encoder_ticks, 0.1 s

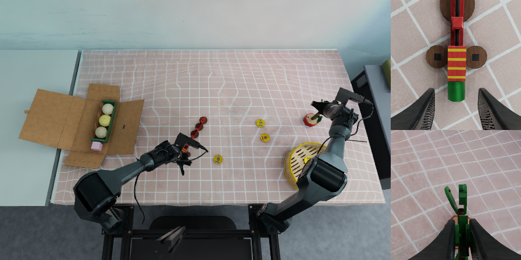R joints -36 108 -84 11 35 -14, 426 -561 143, 52 -26 -81, -45 -89 0, 12. L joints -48 98 -58 6 40 -21, 245 54 48, 18 -11 -98, -51 -86 0, 40. Camera 6 -21 1016, 35 0 -94, 0 -100 0
1643,3275,1091,2172,2449,1892,12,1504,3167,1393,2114,2508,1809,40

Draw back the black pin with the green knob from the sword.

1643,3275,1097,2172,2445,1894,0,1505,3196,1407,2116,2466,1803,40
